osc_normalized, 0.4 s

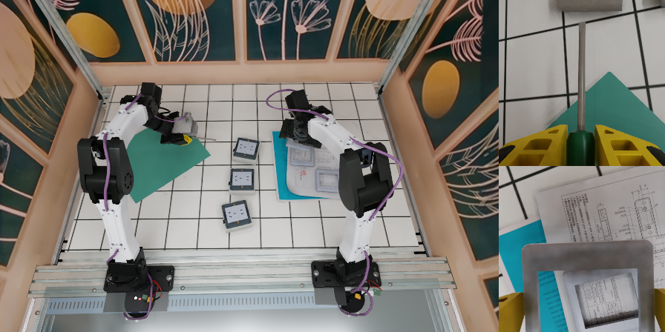R 442 -207 84, 41 -12 -91, -31 -95 -2, 86. L 448 180 92, 13 -59 -80, -97 9 -23, 18. Camera -142 -20 933, 49 -1 -87, -2 -100 0

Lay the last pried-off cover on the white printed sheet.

[0.057, -0.278, -0.019, -0.039, 0.021, 0.095, -0.74, 0.000, 0.000, 0.000, 0.000, 0.000, 0.000, 1.00]
